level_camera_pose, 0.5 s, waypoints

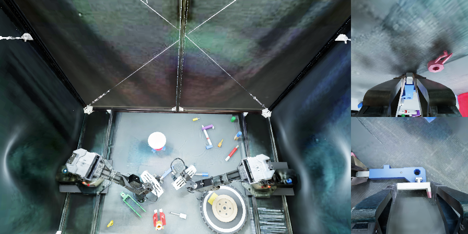R 26 1211 244, -48 71 52, 73 1 68, 50. L -60 1225 204, 37 86 35, -69 0 72, 9. Camera 1238, 2 90 44, 100 -2 0
R506803311452571552573501568050 L485806301537586535431500572009

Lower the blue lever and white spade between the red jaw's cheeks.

R506805311452571551573501568006 L485806301537586535431500573000
